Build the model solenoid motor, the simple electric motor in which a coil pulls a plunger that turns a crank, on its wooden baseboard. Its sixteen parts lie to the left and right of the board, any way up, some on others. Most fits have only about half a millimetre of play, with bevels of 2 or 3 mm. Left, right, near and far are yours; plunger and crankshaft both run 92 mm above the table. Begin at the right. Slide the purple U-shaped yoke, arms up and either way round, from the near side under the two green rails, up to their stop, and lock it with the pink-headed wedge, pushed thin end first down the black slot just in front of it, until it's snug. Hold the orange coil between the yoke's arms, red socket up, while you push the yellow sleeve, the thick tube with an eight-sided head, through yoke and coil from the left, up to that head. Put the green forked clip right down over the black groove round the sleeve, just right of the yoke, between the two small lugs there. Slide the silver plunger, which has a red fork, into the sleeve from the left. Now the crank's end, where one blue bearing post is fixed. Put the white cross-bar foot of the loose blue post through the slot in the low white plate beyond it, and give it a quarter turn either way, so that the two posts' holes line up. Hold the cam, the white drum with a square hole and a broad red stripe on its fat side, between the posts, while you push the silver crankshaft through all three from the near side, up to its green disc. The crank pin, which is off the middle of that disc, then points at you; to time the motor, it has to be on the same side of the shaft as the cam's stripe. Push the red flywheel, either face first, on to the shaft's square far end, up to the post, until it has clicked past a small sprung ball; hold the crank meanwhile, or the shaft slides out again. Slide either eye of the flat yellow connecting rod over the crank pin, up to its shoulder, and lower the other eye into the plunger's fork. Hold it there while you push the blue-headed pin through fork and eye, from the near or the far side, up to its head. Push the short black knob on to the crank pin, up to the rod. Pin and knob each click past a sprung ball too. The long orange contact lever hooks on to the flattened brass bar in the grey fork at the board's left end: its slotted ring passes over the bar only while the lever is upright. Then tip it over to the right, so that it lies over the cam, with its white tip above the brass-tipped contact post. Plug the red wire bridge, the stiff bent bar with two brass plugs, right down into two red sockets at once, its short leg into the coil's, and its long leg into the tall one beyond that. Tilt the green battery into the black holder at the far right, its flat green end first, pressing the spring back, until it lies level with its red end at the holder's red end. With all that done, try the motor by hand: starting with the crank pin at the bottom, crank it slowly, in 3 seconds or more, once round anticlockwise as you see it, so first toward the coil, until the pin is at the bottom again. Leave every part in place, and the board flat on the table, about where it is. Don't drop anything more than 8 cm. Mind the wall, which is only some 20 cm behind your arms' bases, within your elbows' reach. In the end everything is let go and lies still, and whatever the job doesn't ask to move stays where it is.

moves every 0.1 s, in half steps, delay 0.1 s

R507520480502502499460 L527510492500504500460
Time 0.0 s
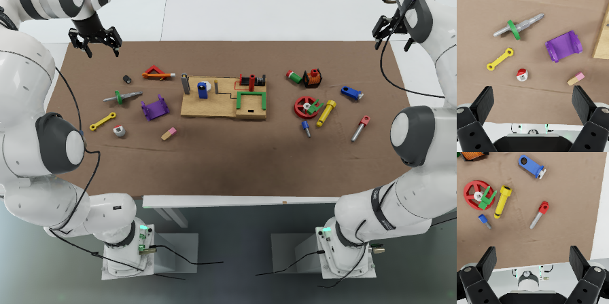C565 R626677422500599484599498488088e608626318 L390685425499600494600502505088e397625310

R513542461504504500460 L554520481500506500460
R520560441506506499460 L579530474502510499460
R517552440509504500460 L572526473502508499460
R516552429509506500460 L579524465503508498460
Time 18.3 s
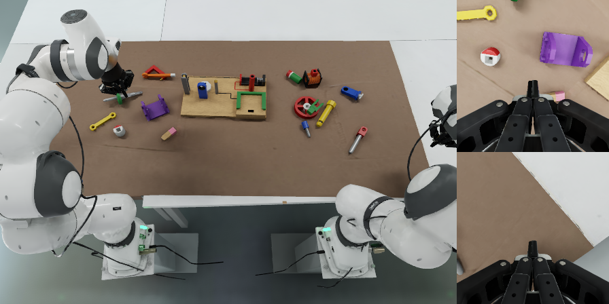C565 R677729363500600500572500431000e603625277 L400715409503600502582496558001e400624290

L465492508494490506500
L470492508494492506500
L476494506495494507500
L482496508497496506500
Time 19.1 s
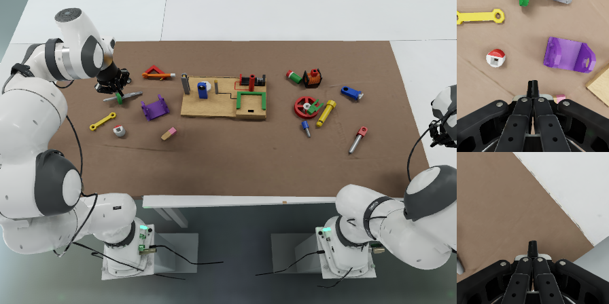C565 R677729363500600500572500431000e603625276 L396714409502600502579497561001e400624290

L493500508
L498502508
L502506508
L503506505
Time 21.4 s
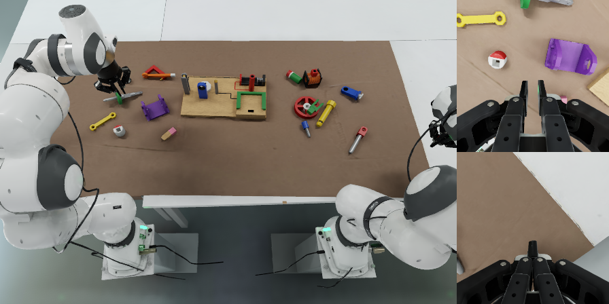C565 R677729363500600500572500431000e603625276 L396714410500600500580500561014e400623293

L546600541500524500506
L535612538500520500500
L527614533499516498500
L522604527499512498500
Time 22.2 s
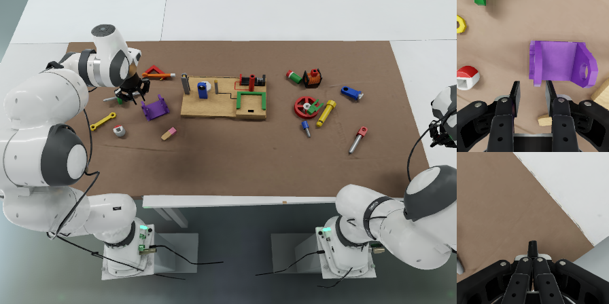C565 R677729363500600500572500431000e603625276 L406736416500600499587501549033e399624306

L510548510
L509538511
L508536510
L506536510
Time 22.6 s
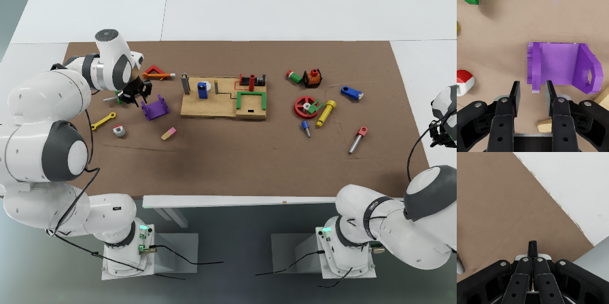C565 R677729363500600500572500431000e603625276 L406740416500600499587501549033e399624308

L505540509
L507542508
L507542508
L508534510
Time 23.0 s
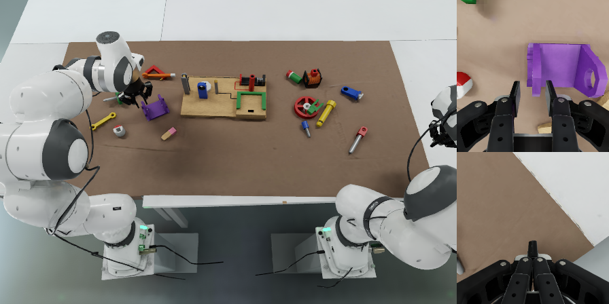C565 R677729363500600500572500431000e603625276 L406742416500600499588501548033e399625309

L508528510
L508524510
L506522510
L506522510
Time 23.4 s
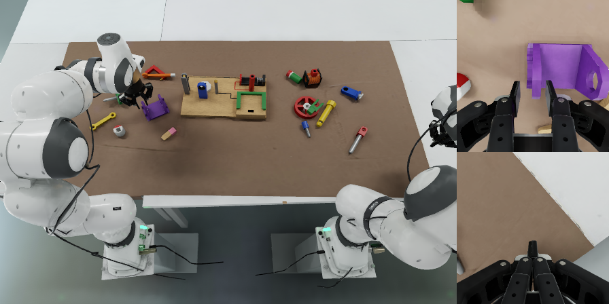C565 R677729363500600500572500431000e603625276 L406744417500600499588501548033e399625310

L505520509
L503516505
L499508503
hold
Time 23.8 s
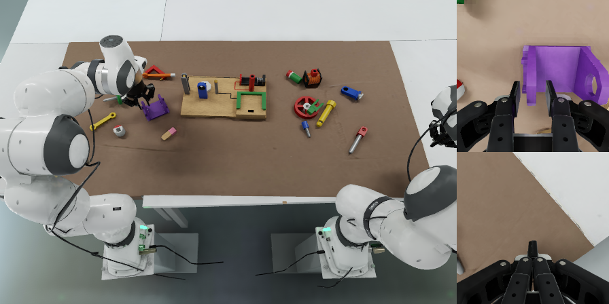C565 R677729363500600500572500431000e603625276 L407747417500600500588500547033e399625312

L498494501
L498494501
L498494501
L498494501
L498494501
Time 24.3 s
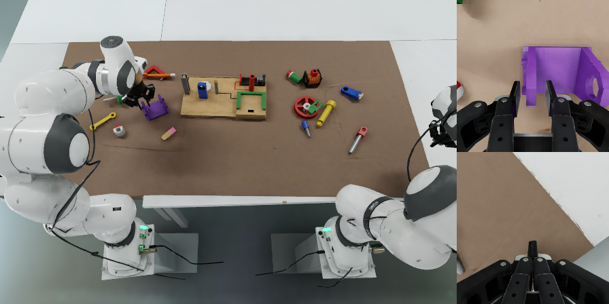C565 R677729363500600500572500431000e603625276 L407747418500600500588500547033e399625313

L500494500
L500494500
L500494500
L499496498
L499496498
L500496496
L500496496
L500498496
L500498496
L500498496
L500500496
L500500496
L500500496
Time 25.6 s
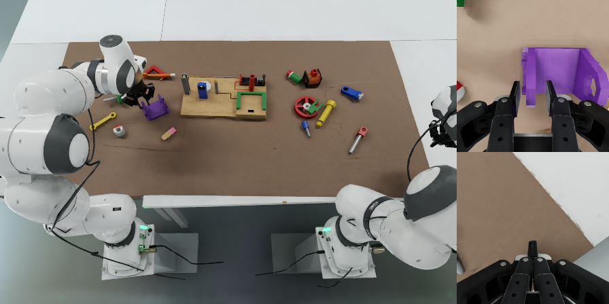C565 R677729363500600500572500431000e603625276 L407746418500600500588500547033e399625312

hold
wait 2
L499518498
L500532500
L500542500
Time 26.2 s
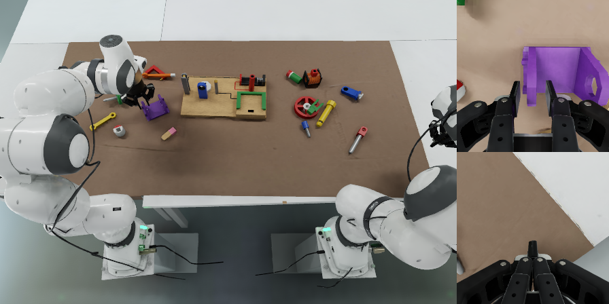C565 R677729363500600500572500431000e603625276 L407746417500600499588500547033e399625312

L500540504
L500542509
L501542513
L502544515
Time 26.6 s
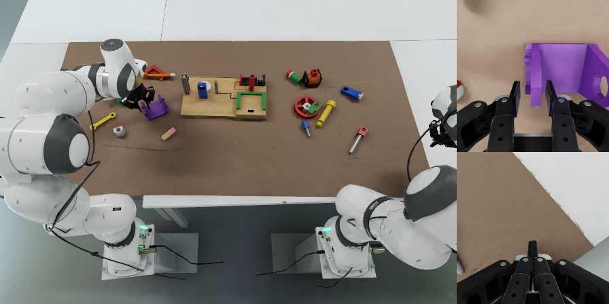C565 R677729363500600500572500431000e603625276 L407749416500600499588500547033e399625313

L502544515
L502544515
L502544515
L502538515
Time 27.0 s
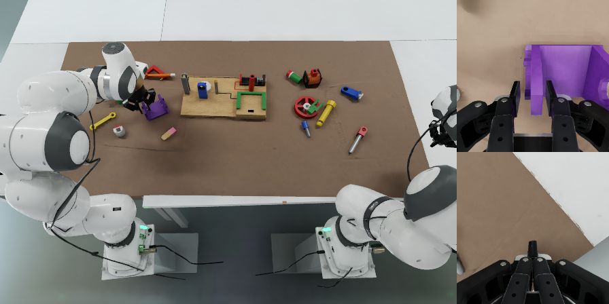C565 R677729363500600500572500431000e603625276 L406752416500600499588500547033e398626314

L502532515
L502526515
L502522515
L502520512
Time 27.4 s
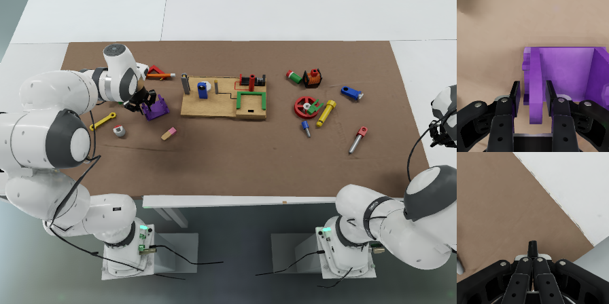C565 R677729363500600500572500431000e603625276 L407755416500600499589500546033e398626316

L502514508
L501508506
L500500504
L500494504
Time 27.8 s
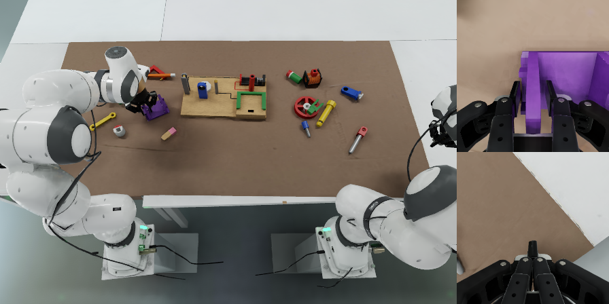C565 R677729363500600500572500431000e603625276 L407758417500600500588500547033e398627318

L500492504
L500494504
L500496500
hold
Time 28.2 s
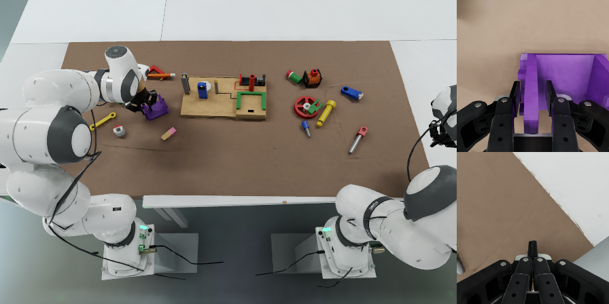C565 R677729363500600500572500431000e603625276 L407757418500600500588500547033e398627319

hold
hold
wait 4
L500498500500500500468
L500498500500500500468
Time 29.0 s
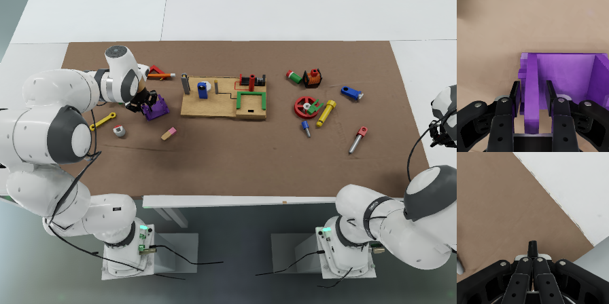C565 R677729363500600500572500431000e603625276 L407757418500600500588500547032e398627319

L500498500500500500469
L500498500500500500484
L500498500500500500490
L500498500500500500490
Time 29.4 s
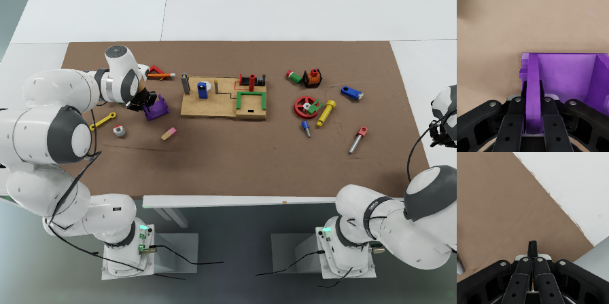C565 R677729363500600500572500431000e603625276 L407757418500600500588500547011e398627318

L500498500500500500490
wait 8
L509472500
L515446498
L542434493
L567430488
L588436481
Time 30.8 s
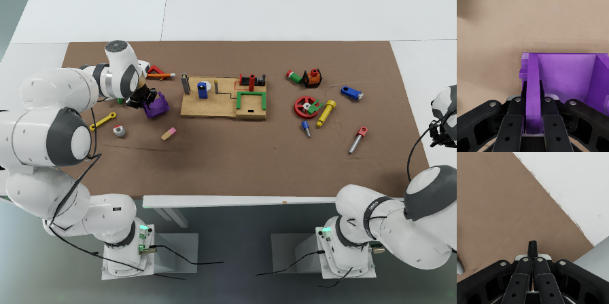C565 R677729363500600500572500431000e603625276 L409752418499600499588501547011e399626317

L576456480
L578466480501506497490
L581472480500510496490
L590472480500512496490
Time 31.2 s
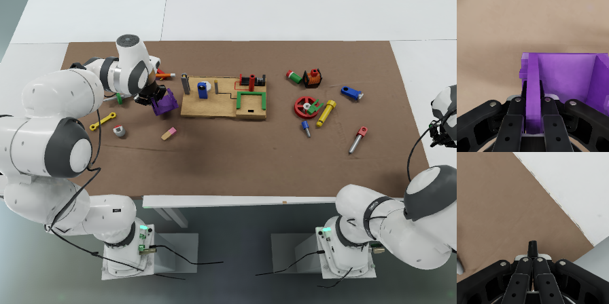C565 R677729363500600500572500431000e603625276 L420745416498600500589502545011e401625312

L577476482500510496490
L582476482500512496490
L585476480500514496490
L596476479500516496490
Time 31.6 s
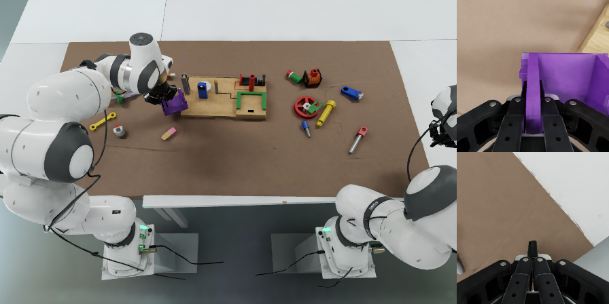C565 R677729363500600500572500431000e603625276 L431742415498600500592502539011e402625311

L579480481500512496490
L583482481499512494490
L586484482499514494490
L595484481499516494490
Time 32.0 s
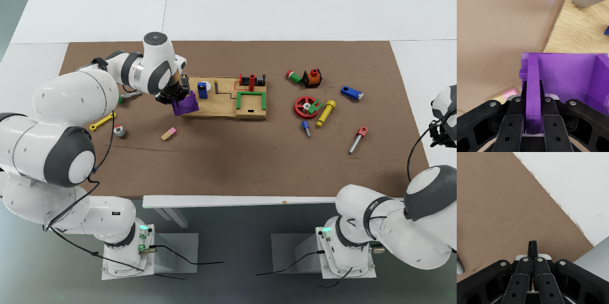C565 R677729363500600500572500431000e603625276 L443739413498600500595502531011e404625310

L583490484499512494490
L586494486497514495490
L591498486497514495490
L602500489495516496490
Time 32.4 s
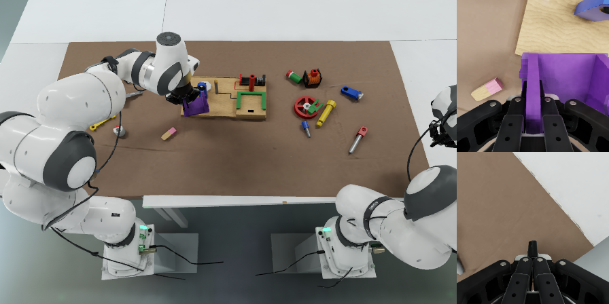C565 R677729363500600500572500431000e603625276 L454736410498600501597501524011e405625310

L586504493495514496490
L589506496495514496490
L590510498496516497490
L599510497497518499490
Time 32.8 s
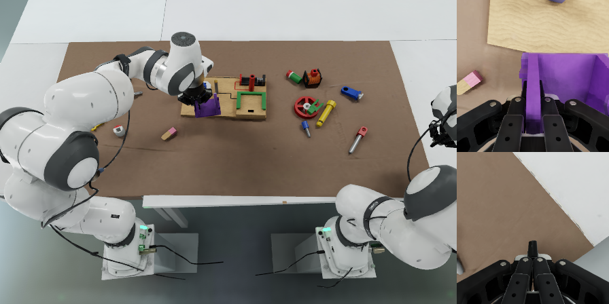C565 R677729363500600500572500431000e603625276 L466735408500600501599500516011e407626312

L584510499497516499490
L589512499496516497490
L591514500496518497490
L599516497497518499490
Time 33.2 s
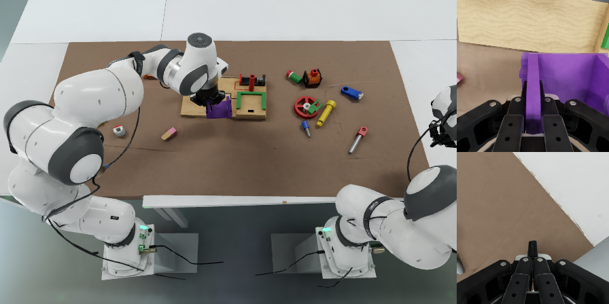C565 R677729363500600500572500431000e603625276 L478735406500600501600500508011e409627316

L586516498497516499490
L590520498496512497490
L594522500496512497490
L598524500496512497490
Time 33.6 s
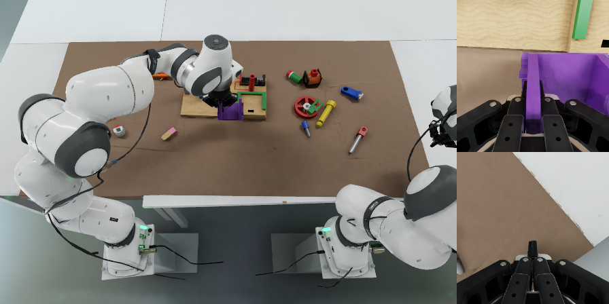C565 R677729363500600500572500431000e603625276 L489735405499600501600501500011e412630322

L600530499496508497490
L594532500496504497490
L582532503
L563538506
